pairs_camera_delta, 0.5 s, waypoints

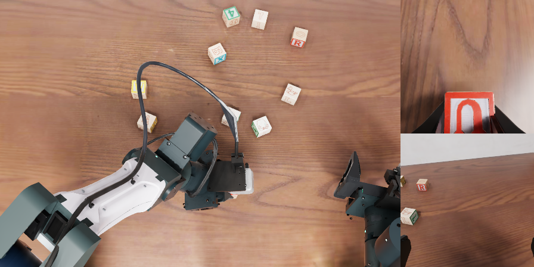R 308 54 762, 20 -81 56, 98 22 -4, 95. L 52 106 865, 62 28 74, 0 94 -35, 29. Camera 894, 2 -32 -95

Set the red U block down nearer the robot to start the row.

R: position x=-22 y=-26 z=+8 rotation rx=-1.0 ry=-0.3 rz=-2.2 grip=-6 | L: position x=+6 y=+6 z=+15 rotation rx=+0.0 ry=-0.6 rz=+0.6 grip=-21
